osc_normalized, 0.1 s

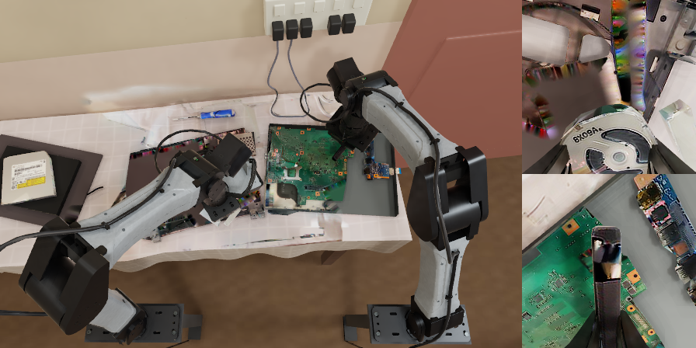R 408 -176 63, 5 -5 -100, -62 -78 0, 13. L 261 121 70, 13 -2 -99, -86 -49 -10, 47. Camera 12 7 889, 36 3 -93, 0 -100 -3

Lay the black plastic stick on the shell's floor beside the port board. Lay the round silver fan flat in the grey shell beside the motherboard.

[-0.010, -0.024, -0.001, 0.001, 0.004, 0.091, 1.00, 0.012, -0.081, 0.000, -0.004, 0.016, 0.086, 0.95]
